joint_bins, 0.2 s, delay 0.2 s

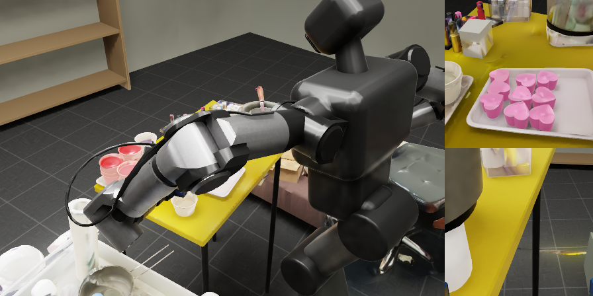R joints 28 -59 34 -130 80 35 21, 306 -227 22, 94 20 -28, 21 -98 -1, 89. L joints -8 105 -57 -81 24 -82 50, 290 372 163, 46 -86 -24, -88 -47 0, 99. Camera -439 876 843, 59 -58 -56, -70 -72 0

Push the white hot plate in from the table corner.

123 130 128 133 127 126 129 227 128 128 128 128 128 128 128 250
